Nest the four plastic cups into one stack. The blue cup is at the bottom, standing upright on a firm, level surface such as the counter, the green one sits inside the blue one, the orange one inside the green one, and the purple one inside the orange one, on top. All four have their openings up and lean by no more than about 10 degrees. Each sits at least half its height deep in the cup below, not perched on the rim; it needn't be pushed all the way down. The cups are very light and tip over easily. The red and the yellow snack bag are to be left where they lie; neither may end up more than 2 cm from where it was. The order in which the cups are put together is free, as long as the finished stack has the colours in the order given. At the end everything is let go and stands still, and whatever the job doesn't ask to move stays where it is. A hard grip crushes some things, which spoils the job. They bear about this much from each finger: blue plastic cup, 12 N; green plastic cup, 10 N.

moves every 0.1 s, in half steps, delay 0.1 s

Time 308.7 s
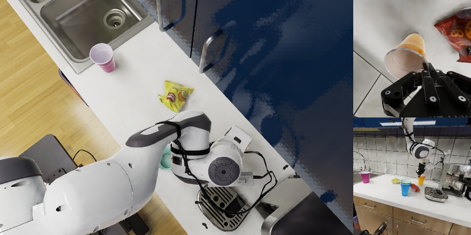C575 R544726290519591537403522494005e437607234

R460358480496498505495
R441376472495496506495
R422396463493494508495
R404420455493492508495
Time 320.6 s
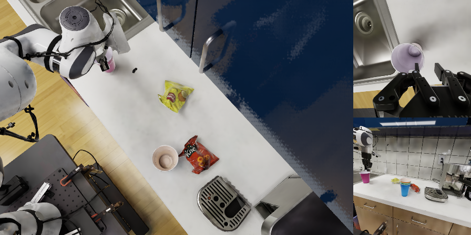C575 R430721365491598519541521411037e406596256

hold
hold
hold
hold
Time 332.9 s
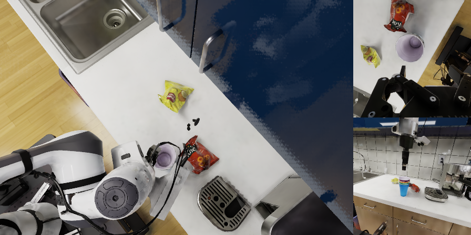C575 R479700264504598522455521413087e377582214

R498494497
hold
hold
R500504503
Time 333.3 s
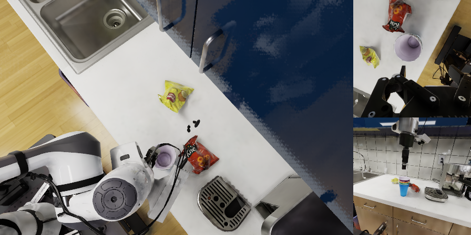C575 R478698263504598520454520414087e375582213

R501504502
hold
hold
hold
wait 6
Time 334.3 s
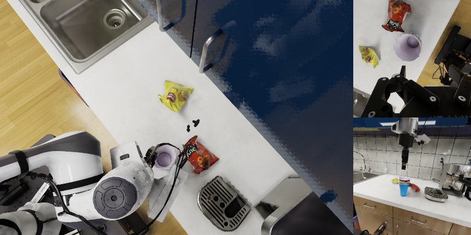C575 R478699263504598520454519414087e375582213

hold
R504498502
R504498502
R504498502
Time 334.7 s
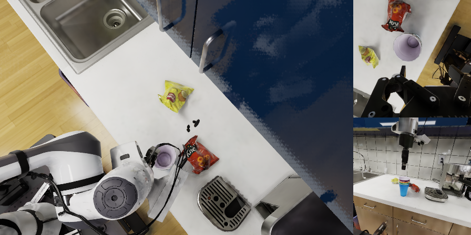C575 R478699263503598520454519413087e375582213

R504498502
R504498502
R504498502
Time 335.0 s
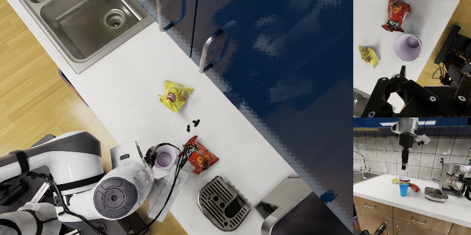C575 R478699263503598520454519414087e375582213

done
